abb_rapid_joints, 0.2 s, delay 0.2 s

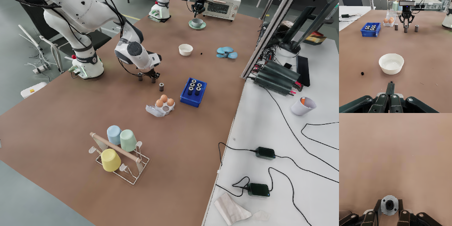R joints -67 34 64 -152 -2 164 -95, 408 -393 48, -2 50 -87, 100 5 0, 30. L joints -94 41 94 -149 -99 83 143, 421 308 202, 8 -86 -50, -100 -9 0, 0. Camera 832 -1083 769, -21 54 -82, 89 45 6
T_ROB_R: MoveAbsJ [-66.9,34.0,64.5,-152.1,-2.4,164.1,-95.3], vmax, fine, tool0;
T_ROB_R: g_MoveTo 30.4;
T_ROB_L: MoveAbsJ [-94.2,41.1,94.0,-148.9,-98.8,83.1,143.1], vmax, fine, tool0;
T_ROB_L: g_MoveTo 0.2;

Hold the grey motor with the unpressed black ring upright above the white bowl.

T_ROB_R: MoveAbsJ [-88.1,30.4,87.8,-153.9,-1.2,154.0,-91.4], vmax, fine, tool0;
T_ROB_R: g_MoveTo 0.1;
T_ROB_L: g_MoveTo 0.4;
